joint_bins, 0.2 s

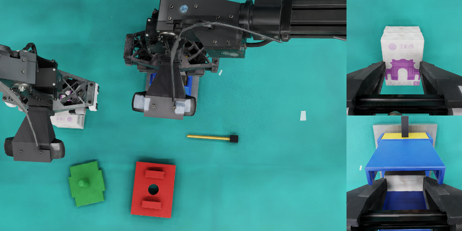R joints -9 28 -12 0 72 -93, 69 4 91, 1 0 -100, 9 100 0, 43. L joints 2 -4 45 0 49 95, 10 206 55, 0 0 -100, 5 100 0, 43. Camera -160 -6 800, 19 1 -98, 0 -100 -1

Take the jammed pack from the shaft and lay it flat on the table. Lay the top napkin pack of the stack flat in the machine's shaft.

128 125 123 128 135 128 110 128 129 127 128 128 128 110
